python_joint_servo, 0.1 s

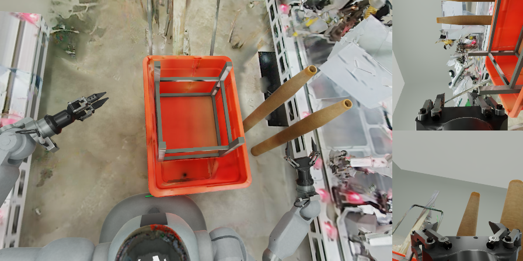R joints -91 55 89 94 55 17 -52, 370 -584 681, 88 22 42, 11 -96 27, 96. L joints 22 -4 3 -111 0 -31 6, 514 172 746, 56 -83 0, 0 0 -100, 43. Camera 153 1 1533, 29 -17 -94, -5 -98 17
right.servo_j([-1.587, 0.966, 1.549, 1.648, 0.952, 0.302, -0.916])
right.gripper.move(0.096)
left.servo_j([0.389, -0.066, 0.061, -1.935, 0.000, -0.544, 0.105])
left.gripper.move(0.043)

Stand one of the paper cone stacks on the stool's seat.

right.servo_j([-1.540, 0.977, 1.525, 1.589, 0.967, 0.305, -0.903])
right.gripper.move(0.097)
left.servo_j([0.389, -0.068, 0.061, -1.930, -0.002, -0.547, 0.109])
